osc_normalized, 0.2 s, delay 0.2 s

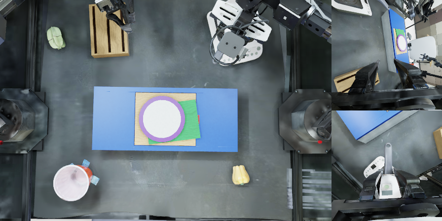R 222 -176 140, -19 14 -97, 47 88 4, 30. L 249 86 181, -61 -45 -65, -76 11 64, 41. Camera -17 -1 848, 6 -1 -100, 0 -100 1

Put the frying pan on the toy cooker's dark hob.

[0.027, -0.042, -0.040, 0.000, -0.006, 0.067, 1.00, 0.004, 0.001, -0.001, -0.001, 0.008, 0.000, -0.33]
